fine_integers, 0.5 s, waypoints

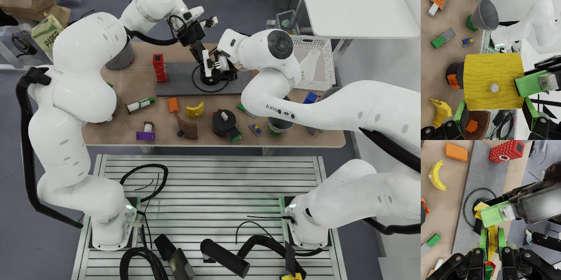R 440 -18 302, 51 39 -77, 72 30 63, 13. L 445 15 264, -60 -54 -58, -61 -16 78, 74. Camera -192 25 1009, 43 -2 -91, 0 -100 2
44032,-1836,30245,14493,23317,9311,1272,44502,1480,26365,18640,-11855,-3049,7414

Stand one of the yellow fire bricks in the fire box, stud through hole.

44096,-1857,30185,14497,23315,9324,0,44492,1450,26351,18625,-11868,-3042,8180
